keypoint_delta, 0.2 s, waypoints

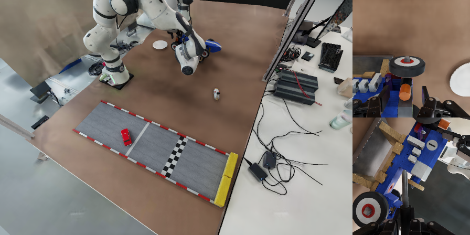R 152 690 1088, 27 16 95, -44 -86 27, 18. L -15 697 1228, 10 97 23, -91 0 41, 55. Camera 869, -1 83 56, 100 2 0

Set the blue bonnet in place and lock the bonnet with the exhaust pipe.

R492514523501469504524497491 L500500500496500502504500498
